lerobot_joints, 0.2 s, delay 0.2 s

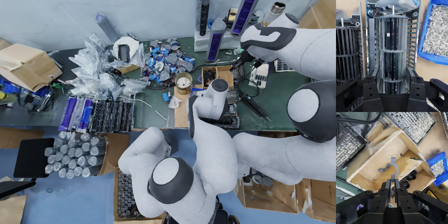R joints -32 8 28 -130 24 129 67, 509 -231 171, -6 38 -92, -72 63 31, 6. L joints 48 -39 -103 -141 -58 134 -142, 288 -87 83, 0 2 -100, 100 -7 0, 39. Camera 47 31 939, 22 18 -96, 4 -98 -17
{"right_j1.pos": -32.0, "right_j2.pos": 8.0, "right_j3.pos": 27.6, "right_j4.pos": -129.9, "right_j5.pos": 24.1, "right_j6.pos": 129.1, "right_j7.pos": 67.4, "right_grip.pos": 7, "left_j1.pos": 47.8, "left_j2.pos": -39.4, "left_j3.pos": -103.3, "left_j4.pos": -141.4, "left_j5.pos": -58.0, "left_j6.pos": 133.7, "left_j7.pos": -141.6, "left_grip.pos": 46}

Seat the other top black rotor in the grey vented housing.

{"right_j1.pos": -32.0, "right_j2.pos": 8.0, "right_j3.pos": 27.6, "right_j4.pos": -129.9, "right_j5.pos": 24.1, "right_j6.pos": 129.1, "right_j7.pos": 67.4, "right_grip.pos": 0, "left_j1.pos": 49.1, "left_j2.pos": -38.8, "left_j3.pos": -104.6, "left_j4.pos": -141.8, "left_j5.pos": -59.2, "left_j6.pos": 135.0, "left_j7.pos": -139.3, "left_grip.pos": 0}
